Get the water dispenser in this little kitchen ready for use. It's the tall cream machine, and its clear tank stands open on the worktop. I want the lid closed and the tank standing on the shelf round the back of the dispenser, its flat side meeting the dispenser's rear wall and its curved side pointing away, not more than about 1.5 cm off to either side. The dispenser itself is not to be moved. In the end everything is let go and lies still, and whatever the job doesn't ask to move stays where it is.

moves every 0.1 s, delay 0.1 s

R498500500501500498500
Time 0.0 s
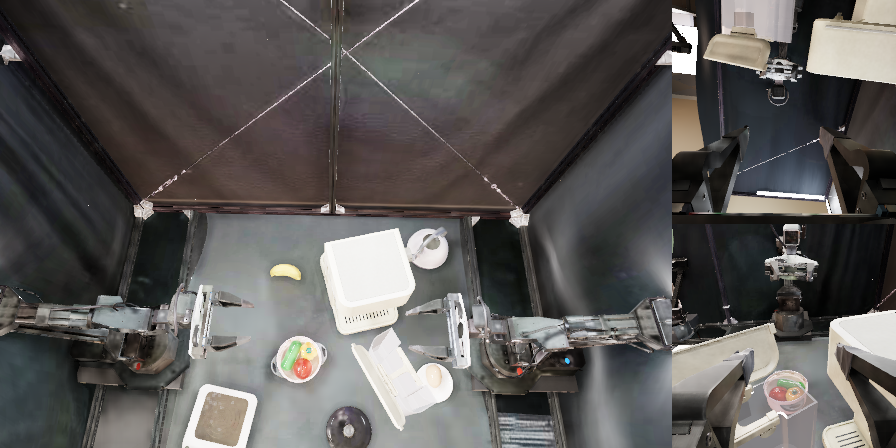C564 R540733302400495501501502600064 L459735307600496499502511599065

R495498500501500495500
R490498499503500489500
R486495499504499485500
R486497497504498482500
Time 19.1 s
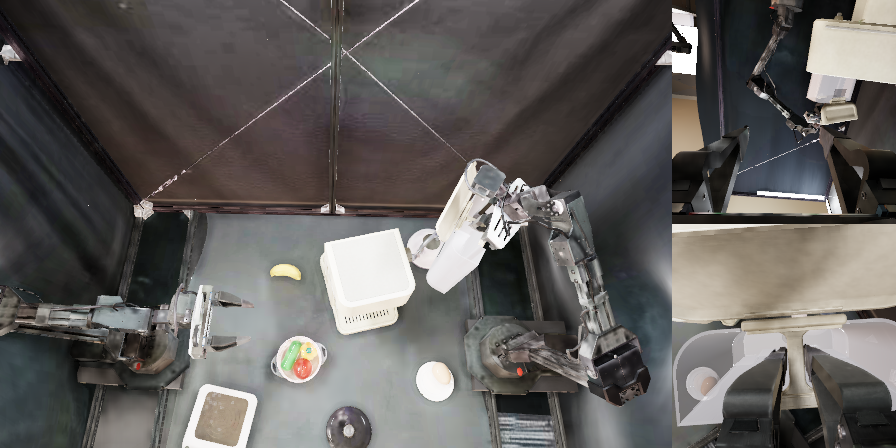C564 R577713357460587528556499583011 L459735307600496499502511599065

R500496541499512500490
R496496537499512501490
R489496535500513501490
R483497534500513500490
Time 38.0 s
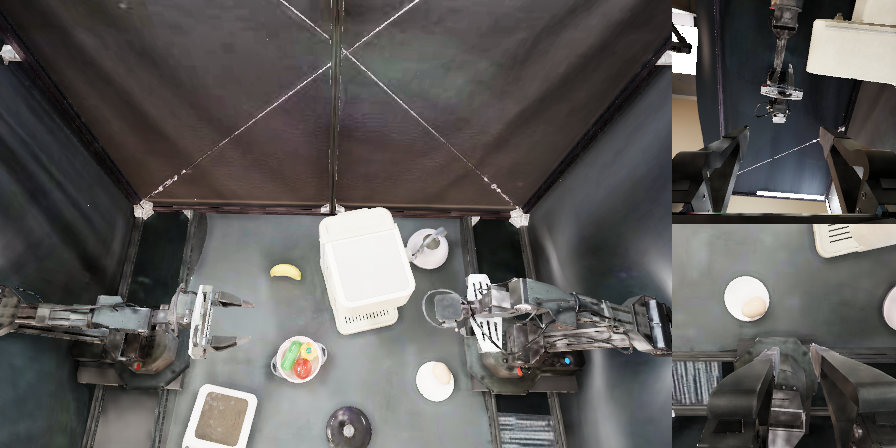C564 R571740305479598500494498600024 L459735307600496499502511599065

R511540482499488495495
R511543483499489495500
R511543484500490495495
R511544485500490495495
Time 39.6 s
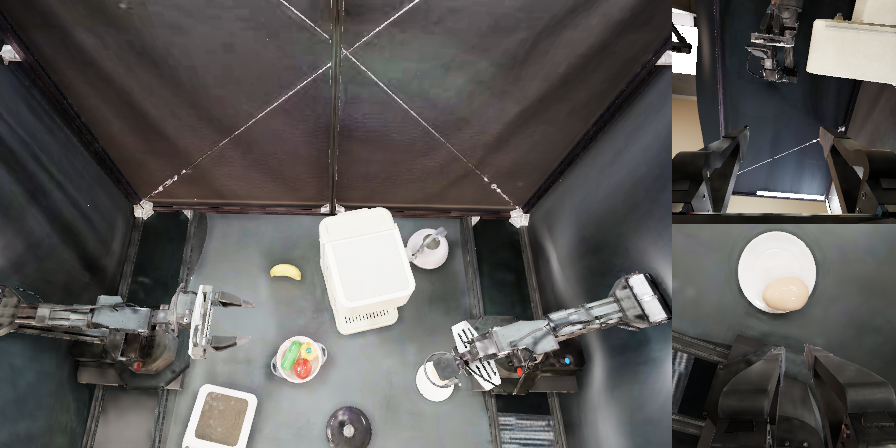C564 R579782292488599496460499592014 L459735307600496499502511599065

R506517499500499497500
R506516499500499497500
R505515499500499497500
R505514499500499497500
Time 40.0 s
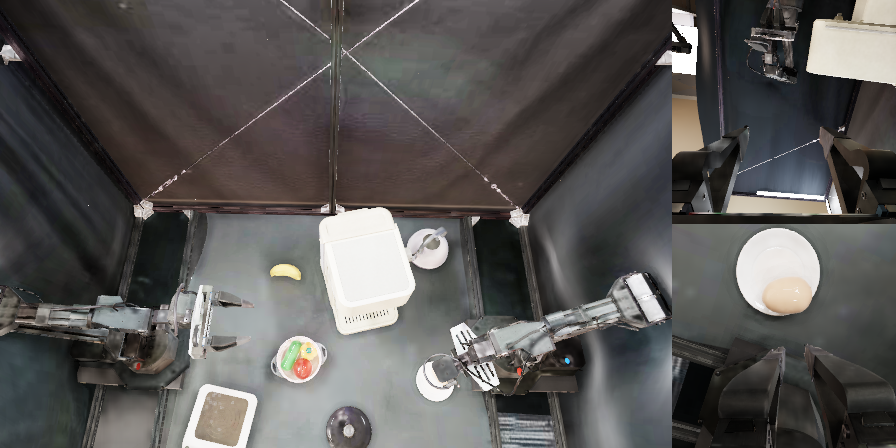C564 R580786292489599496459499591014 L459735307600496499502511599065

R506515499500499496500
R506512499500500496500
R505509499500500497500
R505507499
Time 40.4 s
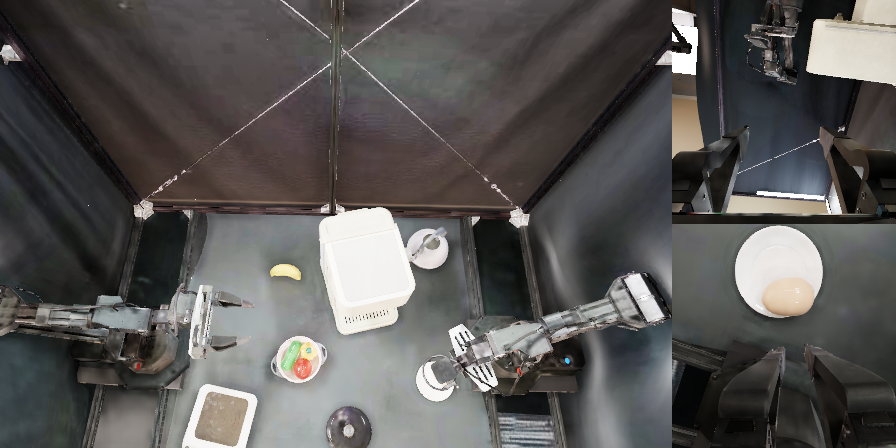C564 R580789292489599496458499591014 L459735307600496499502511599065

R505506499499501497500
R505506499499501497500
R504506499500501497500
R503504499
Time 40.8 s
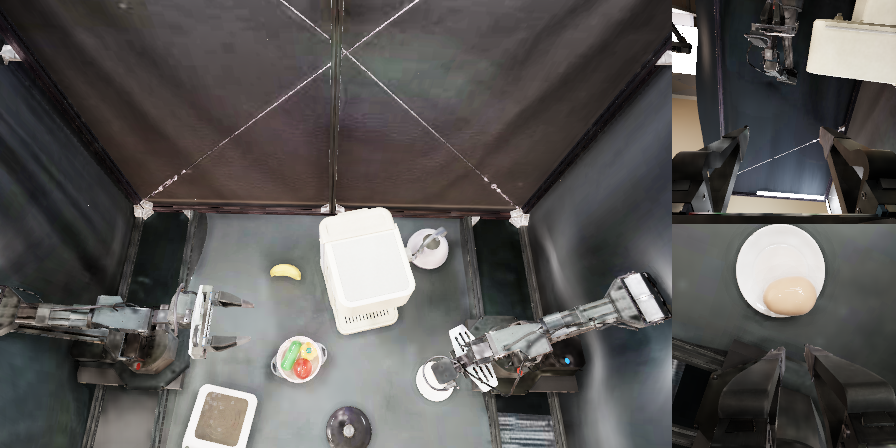C564 R580789292490599496458499591014 L459735307600496499502511599065

R502503500
R502501499
hold
hold
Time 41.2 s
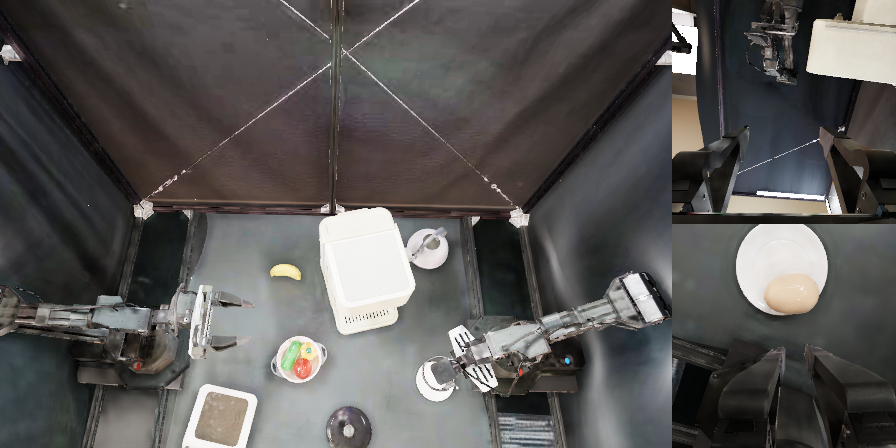C564 R581790292491600496458500591014 L459735307600496499502511599065

hold
R501507501
R502515503
R503525504
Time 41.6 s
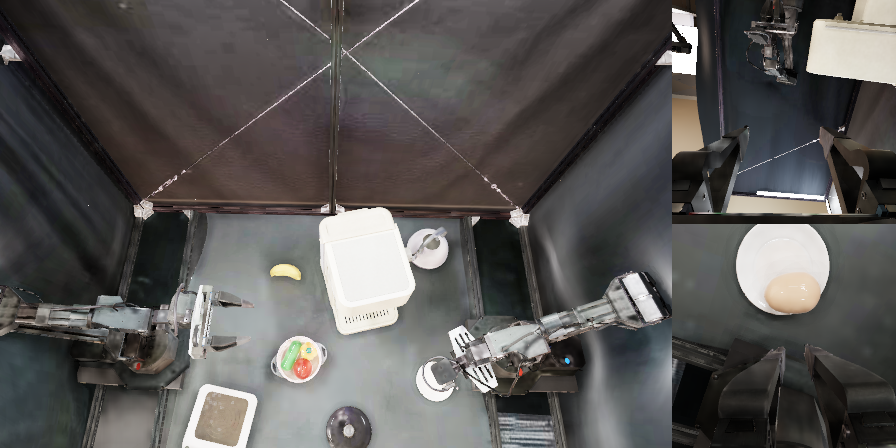C564 R581792292492600496458500591014 L459735307600496499502511599065

R504531504
R502522503
R500520502
R500521501
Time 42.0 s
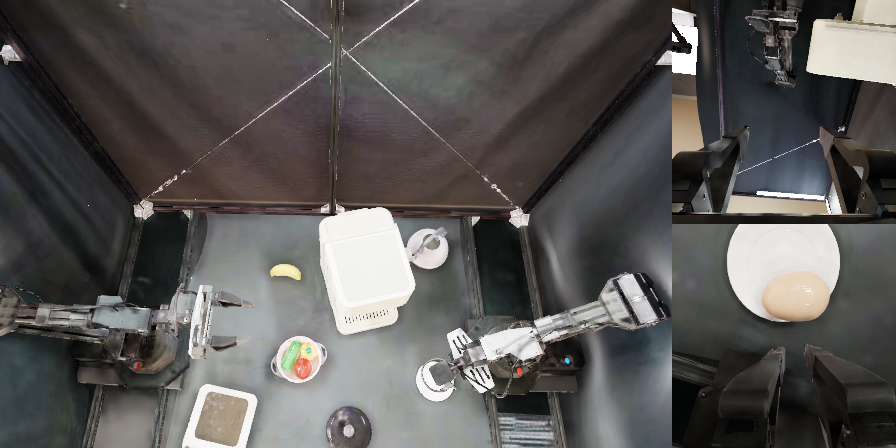C564 R583801292492600496458500591014 L459735307600496499502511599065

R500518502
R498514501
R496513500
R497509501
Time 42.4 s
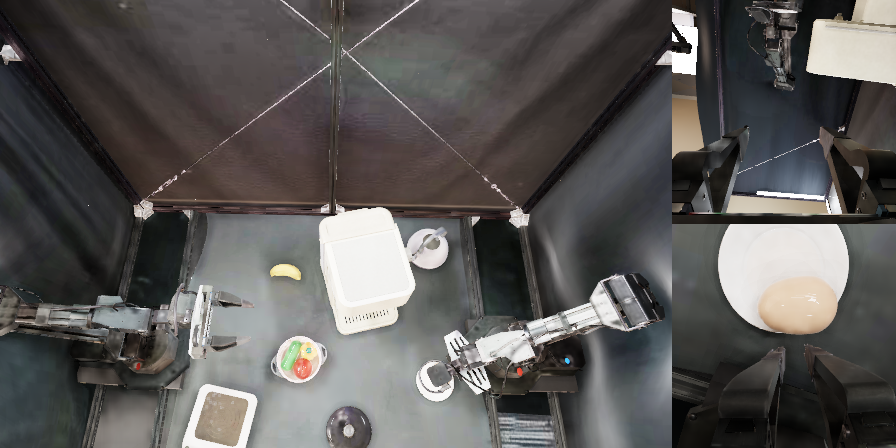C564 R582807292492600496458500591014 L459735307600496499502511599065

R496505500
R495502499
R494501498
R492500498
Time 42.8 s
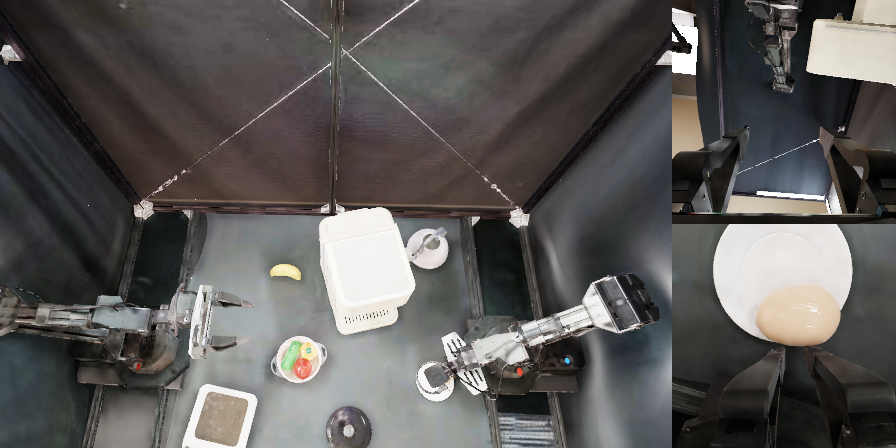C564 R581809292493600497459500591014 L459735307600496499502511599065

R489498497
R488497497
R489497497
R490497497
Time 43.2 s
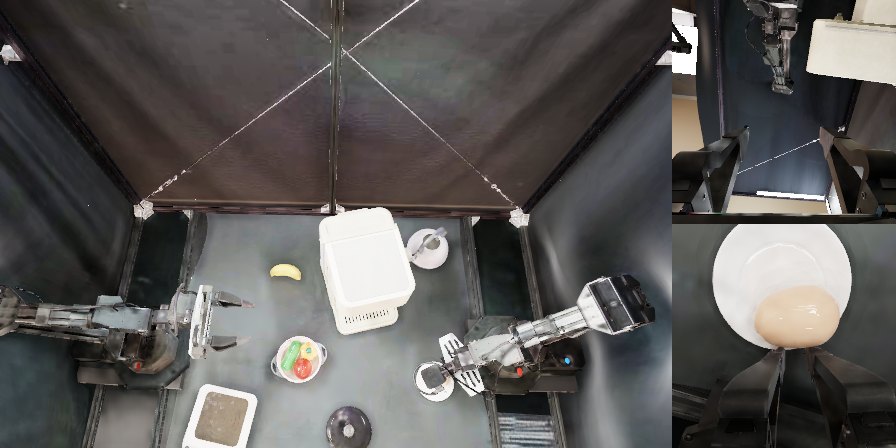C564 R580810292493600497459500591014 L459735307600496499502511599065

R491497497
R494497498
R495497499
R495497499
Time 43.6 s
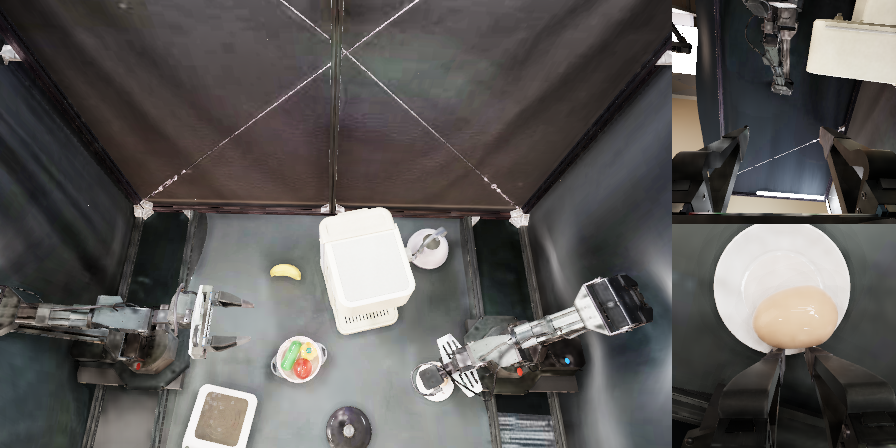C564 R579809291494600497459500591014 L459735307600496499502511599065

R494497499
R494497499
R496498499
R497498499
R498498499
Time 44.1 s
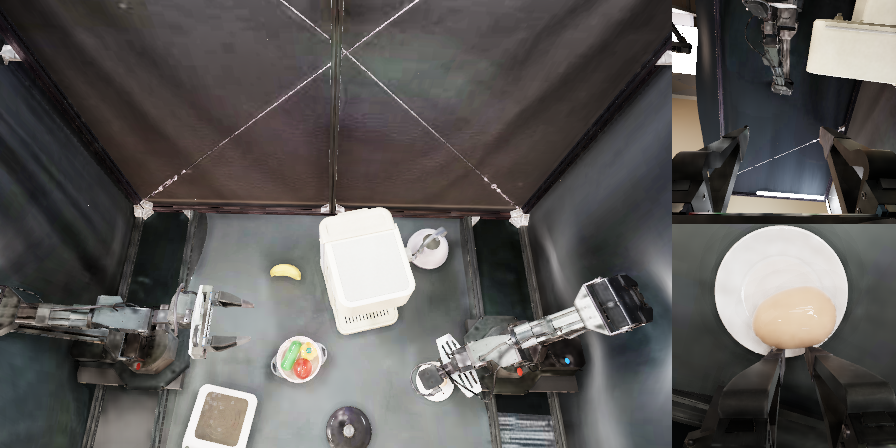C564 R578809291493600496459500591014 L459735307600496499502511599065

hold
hold
hold
hold
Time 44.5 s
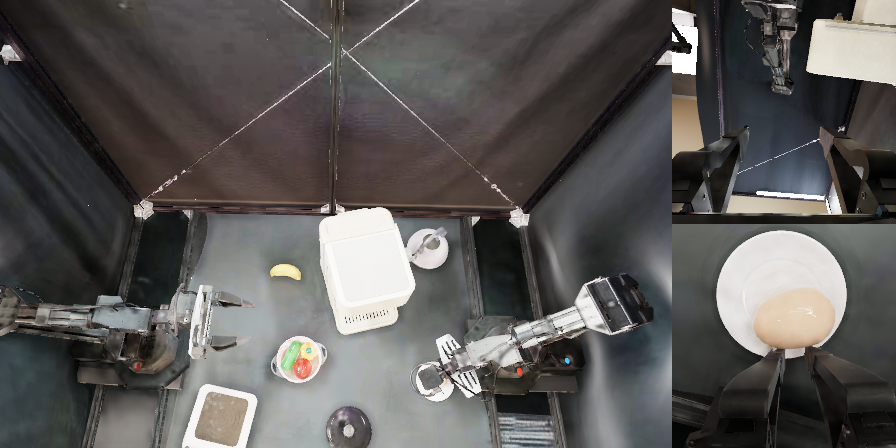C564 R577809291492600496459500591014 L459735307600496499502511599065

hold
R502497501
R504493502
R504481502500500500511
R505471503500500500511
R503459502500500500526
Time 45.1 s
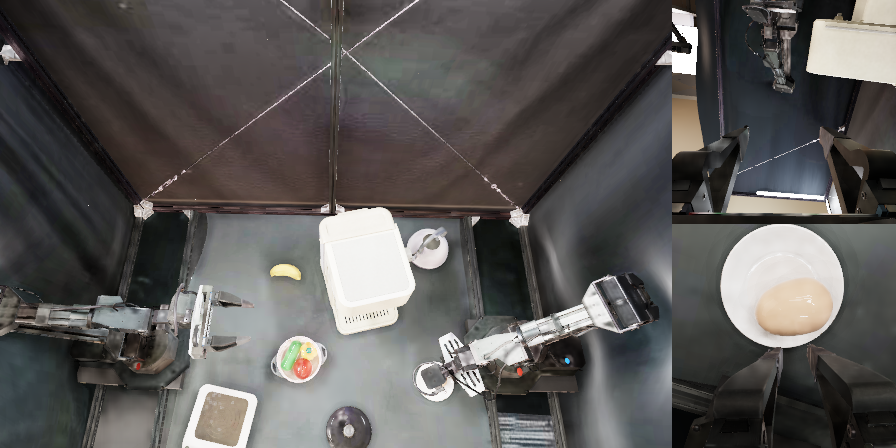C564 R579804291492600496459500591021 L459735307600496499502511599065

R500451501500500500521
R498451500500500500530
R496453500500500500521
R497464500500500500511
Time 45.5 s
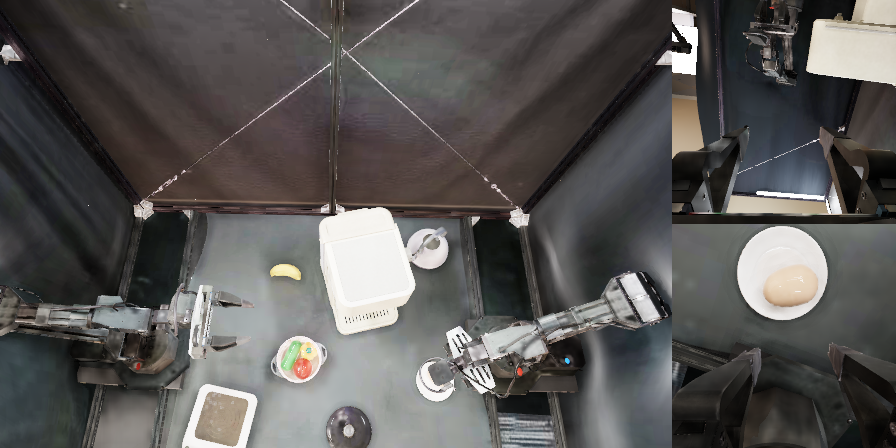C564 R579788291492600496458500591058 L459735307600496499502511599065

R498474500
R498486500
R498494500
R498497500
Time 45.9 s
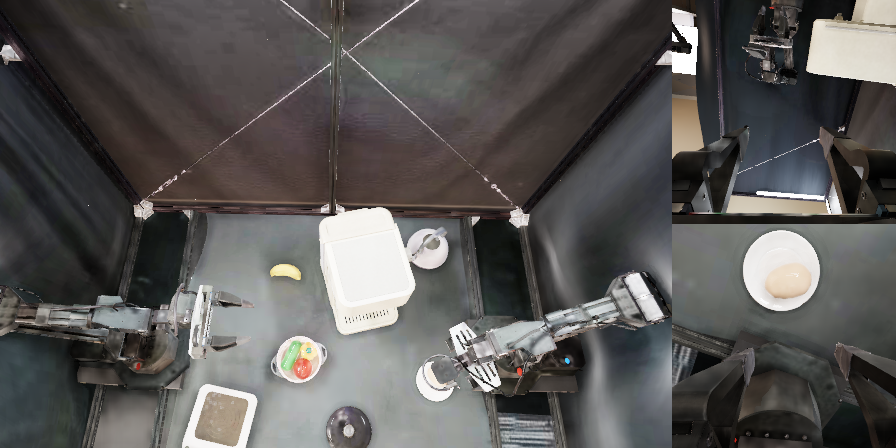C564 R579780291492600496458500591064 L459735307600496499502511599065

hold
hold
hold
hold
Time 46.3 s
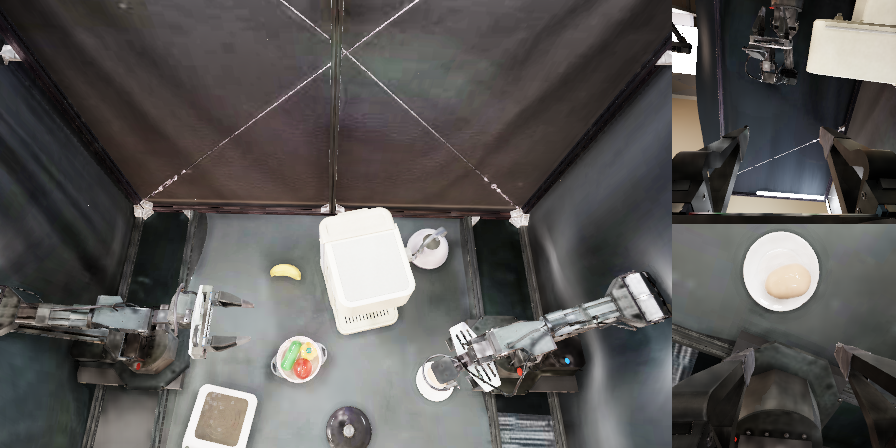C564 R579780291491600496458500591064 L459735307600496499502511599065

hold
hold
hold
hold
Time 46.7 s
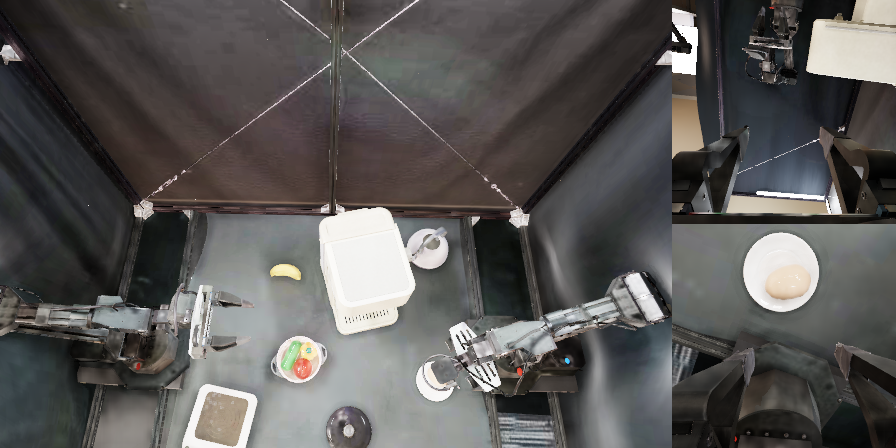C564 R579779291491600496458500591064 L459735307600496499502511599065

hold
hold
hold
hold
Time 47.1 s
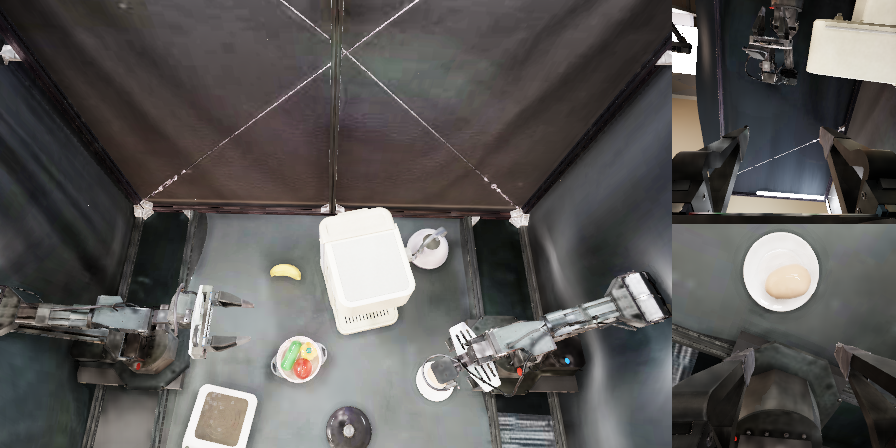C564 R579780291491600496458500591064 L459735307600496499502511599065

done
